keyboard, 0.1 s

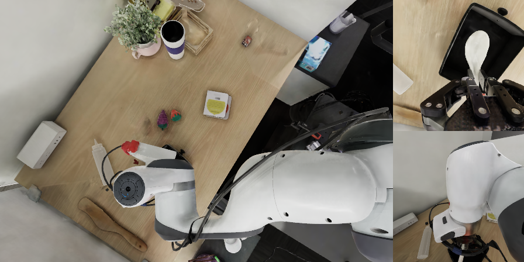R -140 787 -101, -1 100 -5, 97 0 -26, 17. Camera 902, 0 100 8, 100 0 0

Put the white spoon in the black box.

> f1 x17
